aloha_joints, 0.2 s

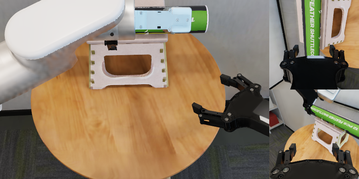R joints 105 85 -100 -131 92 25 1, 420 -125 382, 62 66 -42, 72 -69 0, 70. L joints -95 20 85 -80 10 60 -65, 613 60 343, 64 2 -77, -77 -3 -64, 70. Camera 157 4 859, 50 1 -87, 1 -100 -1
[-1.651, 0.343, 1.476, -1.393, 0.182, 1.043, -1.139, 0.99, 1.838, 1.477, -1.746, -2.285, 1.607, 0.433, 0.022, 0.99]

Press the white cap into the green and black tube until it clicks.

[-1.676, 0.350, 1.504, -1.402, 0.130, 1.051, -1.116, 1.00, 1.838, 1.477, -1.746, -2.285, 1.607, 0.433, 0.022, 1.00]
